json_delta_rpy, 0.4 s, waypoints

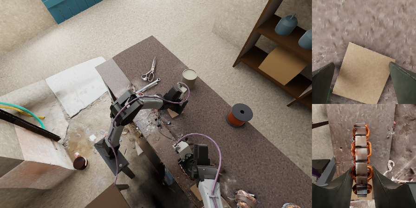R 250 -33 100, 8 41 -91, 99 -10 4, 28. L 492 277 27, 68 1 -74, 13 -99 11, 87. Camera 33 -31 972, 34 38 -86, 74 -67 0

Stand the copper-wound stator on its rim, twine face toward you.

{"right": {"position": {"x": -0.9, "y": -1.2, "z": -4.4}, "rotation": {"roll": -0.6, "pitch": 0.1, "yaw": 0.5}, "grip": 0.58}, "left": {"position": {"x": -3.1, "y": -9.8, "z": -0.6}, "rotation": {"roll": 0.2, "pitch": 0.6, "yaw": -7.6}}}
